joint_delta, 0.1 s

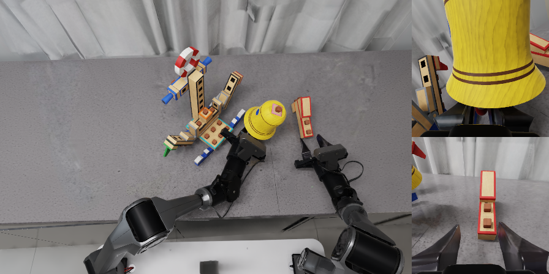R joints -27 85 -22 -49 -55 24, 361 -329 56, 96 16 -24, 18 -98 4, 50. L joints -60 122 -80 -51 -48 63, 408 -144 88, 90 -42 -7, -41 -80 -44, 12. Camera -6 -8 888, 42 1 -91, -2 -100 -2

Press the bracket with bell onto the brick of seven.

R495539501546457475499 L500500500500500500488
